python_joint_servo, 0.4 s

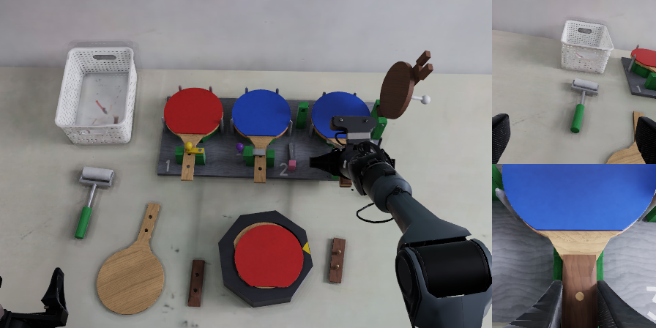R joints 10 117 -70 -15 16 22, 481 -235 58, 55 2 -84, 2 -100 -1, 24. L joints 1 1 1 7 22 -13, 175 314 169, 96 6 -29, 9 -99 11, 100. Camera -2 -50 946, 46 2 -89, 4 -100 0
right.servo_j([0.181, 2.049, -1.228, -0.263, 0.279, 0.391])
right.gripper.move(0.024)
left.servo_j([0.016, 0.023, 0.021, 0.115, 0.379, -0.234])
left.gripper.move(0.100)

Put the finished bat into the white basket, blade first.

right.servo_j([0.182, 1.985, -1.215, -0.282, 0.273, 0.408])
right.gripper.move(0.000)
